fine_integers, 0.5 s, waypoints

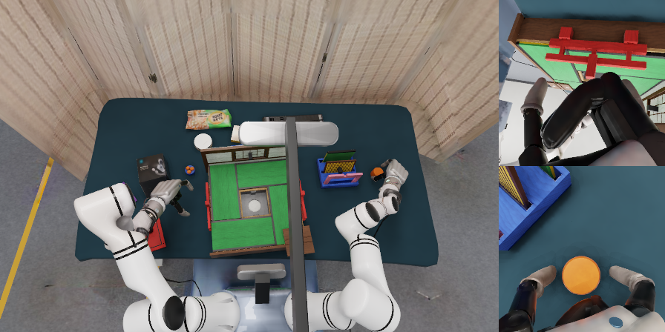R 500 -514 26, 26 26 -93, 71 -70 0, 62, tips 13 86 133, 5 140 152, -8 77 94, -25 82 77, -43 75 77. L 353 235 162, -15 -76 -64, 98 -6 -17, 87, tips 27 76 137, 42 151 144, 34 76 79, 51 74 70, 61 80 51. Camera 15 45 1238, 40 -2 -92, -3 -100 1
50038,-51355,2615,-27212,-11371,-5296,6249,1294,8551,13309,482,13978,15243,-803,7736,9409,-2470,8155,7750,-4316,7546,7721,35288,23463,16193,17398,17769,-9804,8694,2707,7627,13681,4212,15128,14413,3436,7559,7892,5098,7442,6984,6079,8044,5100

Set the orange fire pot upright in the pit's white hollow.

49954,-51410,2605,-27220,-11370,-5296,0,1329,9092,12615,450,12845,15176,-803,7736,9408,-2470,8155,7749,-4315,7548,7711,35307,23479,16213,17417,17767,-9802,6392,2471,8415,13106,4387,13859,14475,3427,7562,7877,5098,7441,6983,6078,8044,5100
